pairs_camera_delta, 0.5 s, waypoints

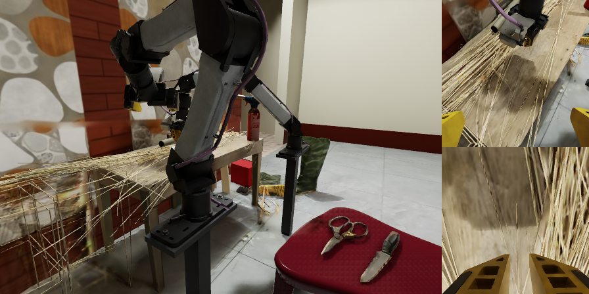R -175 -27 986, -14 98 14, -86 -19 47, 17. L -200 -119 710, 0 38 93, 100 -1 0, 94. Camera 288, 0 -97 -25

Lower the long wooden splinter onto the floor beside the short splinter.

R: position x=-2 y=+39 z=+8 rotation rx=+0.6 ry=+0.3 rz=-3.7 grip=-1 | L: position x=+0 y=+0 z=+0 rotation rx=+0.0 ry=+0.0 rz=-0.1 grip=+1
